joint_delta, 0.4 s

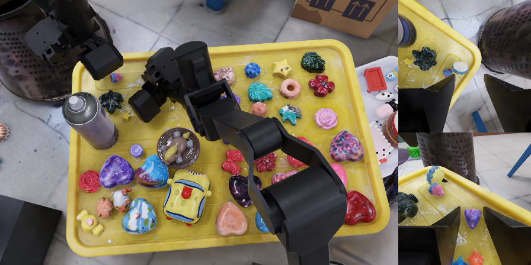R joints 39 127 67 27 -20 -11, 391 77 12, 41 76 -51, 87 -49 -3, 33. L joints -21 118 101 -74 -7 -163, 373 191 86, 3 12 -99, 61 78 11, 44. Camera 70 -109 679, 31 8 -95, 24 -97 0

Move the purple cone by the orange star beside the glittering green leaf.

R500500500500501500482 L500500500500500500501
